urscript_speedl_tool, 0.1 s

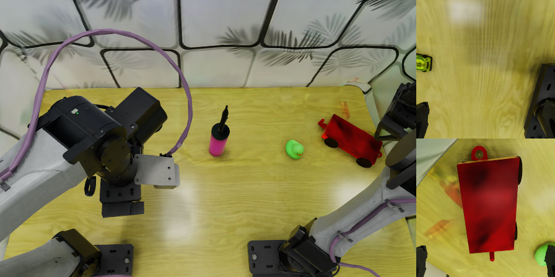R 467 557 298, -1 100 -1, -61 -2 -79, 89. L -125 529 132, 0 100 0, 10 0 -99, 89. Camera 700, 5 91 40, 100 -5 0

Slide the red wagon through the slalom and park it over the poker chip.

speedl(in_tool([0.000, 0.000, 0.000, 0.00, 0.00, 0.00]), a=5) # right
rq_move(0) # right
speedl(in_tool([0.000, 0.000, 0.000, 0.00, 0.00, 0.00]), a=5) # left
rq_move(0) # left
